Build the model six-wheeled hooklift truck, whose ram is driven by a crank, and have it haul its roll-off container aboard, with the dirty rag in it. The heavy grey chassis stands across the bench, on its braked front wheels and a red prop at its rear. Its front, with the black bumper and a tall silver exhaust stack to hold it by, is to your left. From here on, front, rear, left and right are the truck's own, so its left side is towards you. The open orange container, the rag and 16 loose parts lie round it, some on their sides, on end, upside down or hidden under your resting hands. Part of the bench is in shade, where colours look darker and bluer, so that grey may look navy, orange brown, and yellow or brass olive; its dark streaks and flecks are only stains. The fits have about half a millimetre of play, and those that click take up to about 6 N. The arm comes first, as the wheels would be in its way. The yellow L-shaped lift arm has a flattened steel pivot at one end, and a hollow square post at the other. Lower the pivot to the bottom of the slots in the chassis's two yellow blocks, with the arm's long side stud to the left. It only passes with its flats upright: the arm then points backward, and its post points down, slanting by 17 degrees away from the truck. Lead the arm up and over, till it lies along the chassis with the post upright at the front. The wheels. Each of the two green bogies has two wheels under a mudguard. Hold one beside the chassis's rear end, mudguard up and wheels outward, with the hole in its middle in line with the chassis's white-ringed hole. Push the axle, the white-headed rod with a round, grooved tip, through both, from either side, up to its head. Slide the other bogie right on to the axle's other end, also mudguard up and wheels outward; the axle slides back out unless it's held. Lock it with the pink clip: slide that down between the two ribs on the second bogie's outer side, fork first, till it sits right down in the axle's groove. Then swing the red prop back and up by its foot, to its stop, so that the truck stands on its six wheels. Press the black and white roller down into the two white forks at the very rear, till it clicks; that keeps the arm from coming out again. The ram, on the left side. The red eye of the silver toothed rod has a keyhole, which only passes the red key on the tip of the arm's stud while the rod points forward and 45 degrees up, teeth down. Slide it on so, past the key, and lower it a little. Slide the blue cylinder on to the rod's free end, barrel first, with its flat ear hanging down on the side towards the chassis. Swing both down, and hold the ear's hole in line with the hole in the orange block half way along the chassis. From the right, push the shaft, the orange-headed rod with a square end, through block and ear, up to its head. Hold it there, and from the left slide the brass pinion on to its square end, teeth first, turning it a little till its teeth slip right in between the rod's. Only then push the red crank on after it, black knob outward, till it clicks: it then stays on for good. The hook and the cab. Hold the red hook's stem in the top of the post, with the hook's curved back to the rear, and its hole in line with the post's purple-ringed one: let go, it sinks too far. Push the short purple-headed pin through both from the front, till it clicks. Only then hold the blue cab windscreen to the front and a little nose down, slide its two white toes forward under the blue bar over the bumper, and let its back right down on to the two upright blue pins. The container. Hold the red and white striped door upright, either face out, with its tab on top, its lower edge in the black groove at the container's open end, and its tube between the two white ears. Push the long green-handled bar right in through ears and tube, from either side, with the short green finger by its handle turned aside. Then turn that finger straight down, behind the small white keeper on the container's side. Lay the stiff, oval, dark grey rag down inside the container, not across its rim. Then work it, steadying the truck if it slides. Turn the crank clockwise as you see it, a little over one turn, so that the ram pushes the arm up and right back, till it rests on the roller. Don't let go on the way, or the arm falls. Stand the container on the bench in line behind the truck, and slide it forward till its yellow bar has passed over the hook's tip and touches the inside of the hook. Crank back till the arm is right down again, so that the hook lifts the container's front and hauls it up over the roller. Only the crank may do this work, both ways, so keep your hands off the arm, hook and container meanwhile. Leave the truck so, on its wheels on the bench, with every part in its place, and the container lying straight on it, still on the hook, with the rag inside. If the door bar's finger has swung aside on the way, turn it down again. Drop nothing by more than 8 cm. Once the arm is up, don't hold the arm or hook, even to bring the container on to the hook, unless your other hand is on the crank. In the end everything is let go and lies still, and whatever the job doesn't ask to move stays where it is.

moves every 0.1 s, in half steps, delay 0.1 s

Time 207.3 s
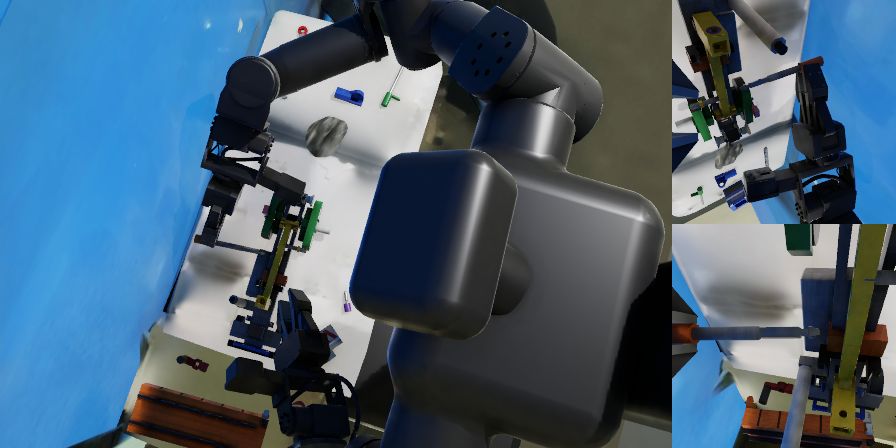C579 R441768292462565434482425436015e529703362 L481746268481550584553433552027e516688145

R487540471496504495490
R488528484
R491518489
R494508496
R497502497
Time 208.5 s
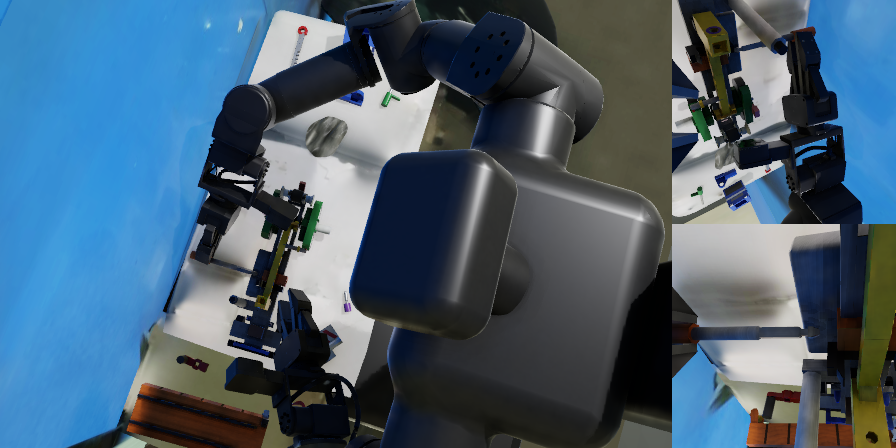C579 R439773288462565434480424438015e527706357 L481746268481550584553433552027e516688145

R512502497
R510500498
R510500498
R509500496
R511500495
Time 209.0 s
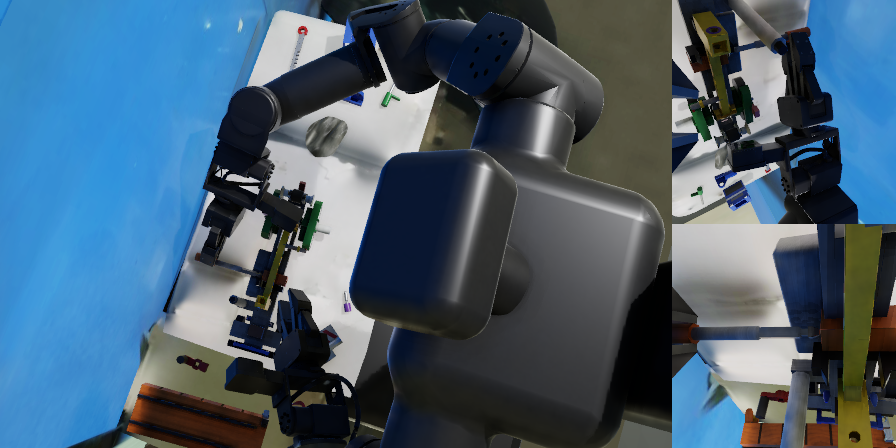C579 R442774287462565434481425437015e529707357 L481746268481550584553433552027e516688145

R508500498
R508500498
R510498498
R512498497
R509500496
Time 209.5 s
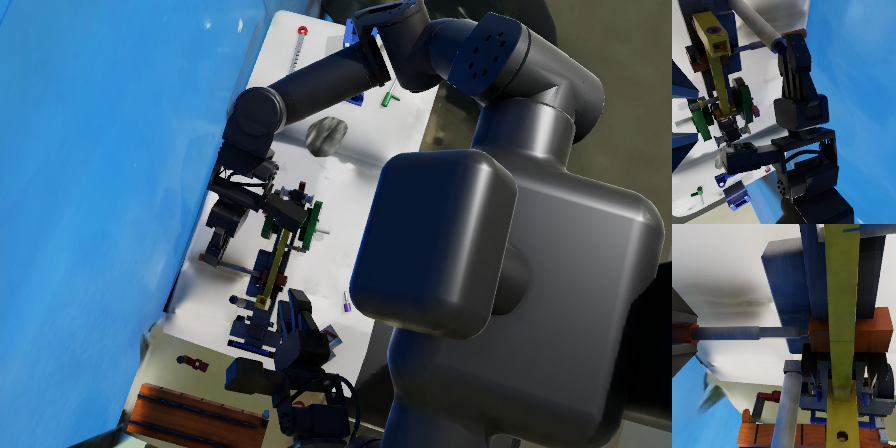C579 R443774287462565434480425437015e530707358 L481746268481550584553433552027e516688145

R509500496
R511498495
R513500494
R509500496
R509498496
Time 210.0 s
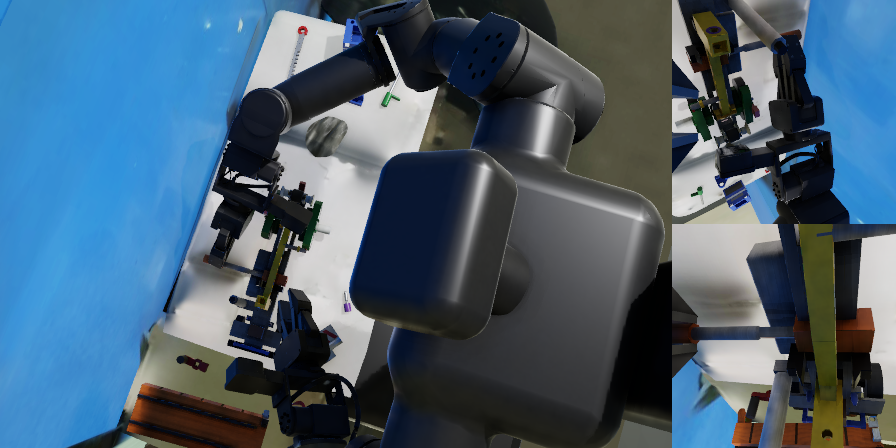C579 R445774287462565434480425437015e532707358 L481746268481550584553433552027e516688145

R511498495
R511500495
R507500497
R509500496
R511498495
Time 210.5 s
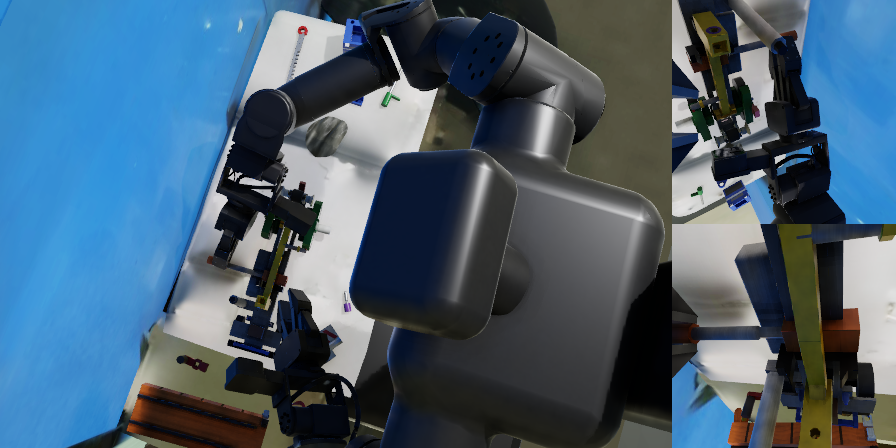C579 R447774286462565434480425437015e534708359 L481746268481550584553433552027e516688145

R511500495
R507500497
R509498496
R511498495
R511500495
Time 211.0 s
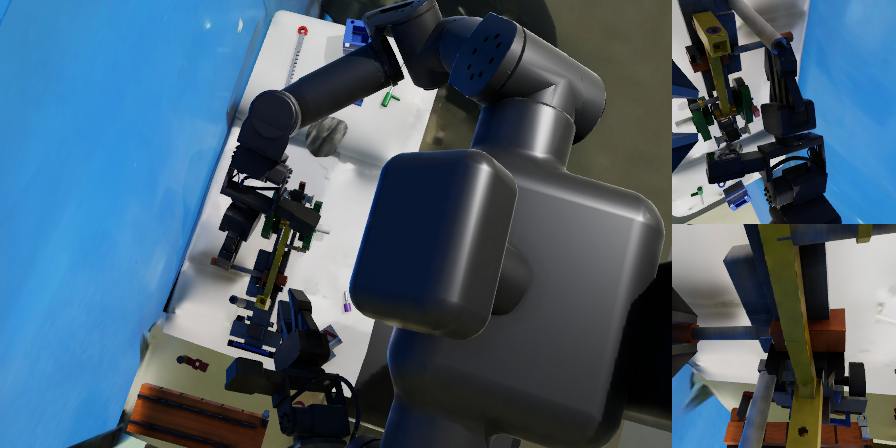C579 R449774285462565434480425437015e535708359 L481746268481550584553433552027e516688145

R509500496
R509500496
R511498495
R511498495
R509500496
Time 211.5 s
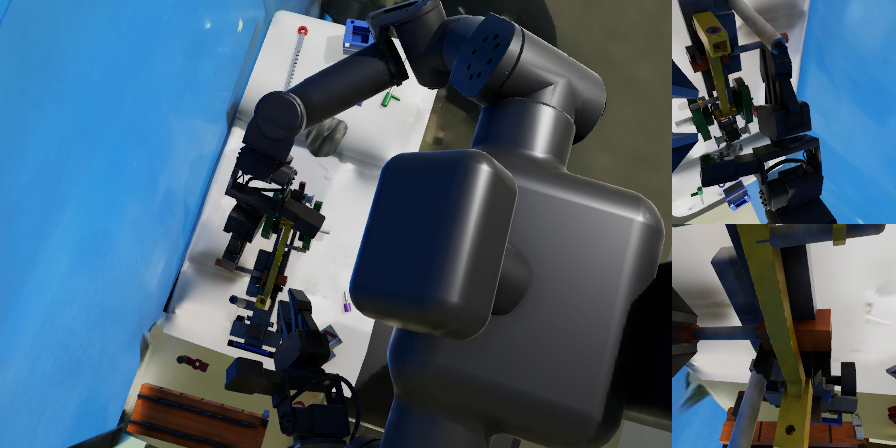C579 R451774285462565434480425437015e537708359 L481746268481550584553433552027e516688145

R505500497
hold
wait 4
R500498500500498500514
R500500500500498500514
R498500501500500500511
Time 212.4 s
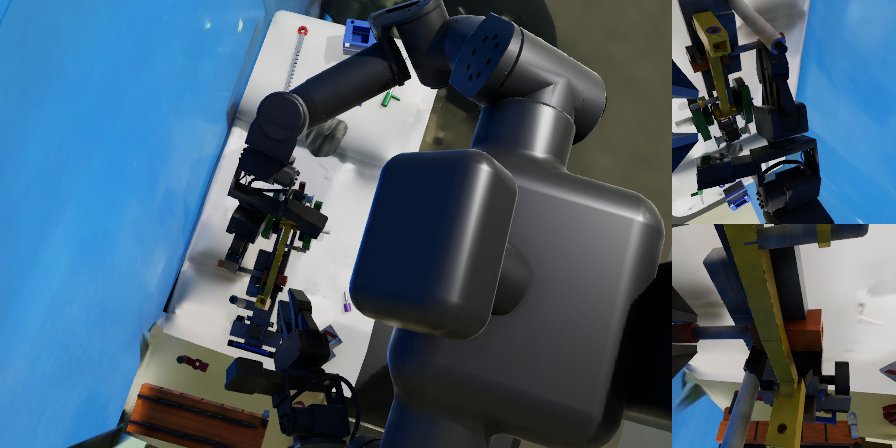C579 R452773284463565433481424437025e538708360 L481746268481550584553433552027e516688145

hold
hold
hold
hold
R502498504
R503494507
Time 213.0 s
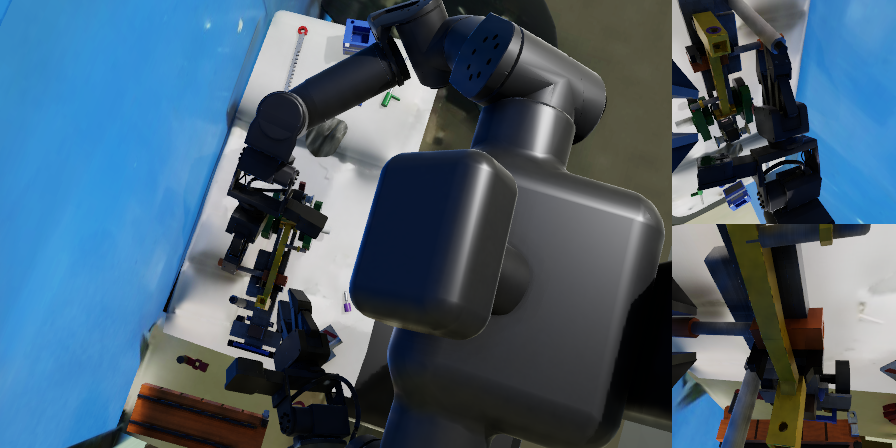C579 R452773284463565433480424438027e538708361 L481746268481550584553433552027e516688145

R509480520
R516472530
R508478542503506501500
R500488548506510499500
R498490567507516497500
